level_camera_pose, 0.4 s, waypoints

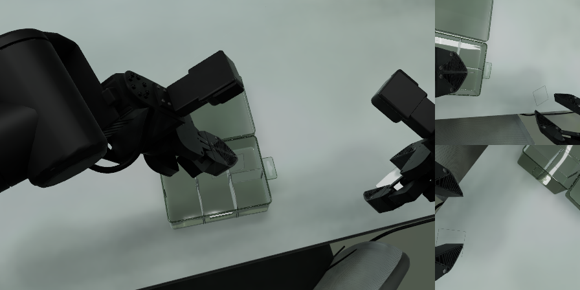R 249 763 261, -22 96 15, 65 3 76, 66. L 12 715 271, 53 84 10, 32 -10 -94, 1. Camera 845, 0 93 38, 100 0 0
R562691315478596515565503576066 L503679318553584510532490406001

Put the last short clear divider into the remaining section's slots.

R569696317491599507568501574066 L499681317549587510519500402000
